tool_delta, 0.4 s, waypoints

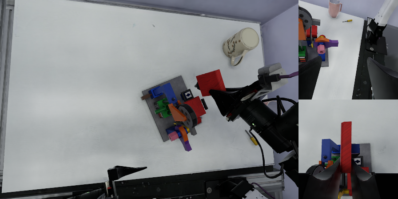R 289 417 79, -41 51 76, 91 16 38, 14. L 94 423 -153, 97 -5 22, 21 -19 -96, 76. Camera 700, 23 97 12, 97 -23 0

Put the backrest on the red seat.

R453516517504488500486 L500500500500500500499
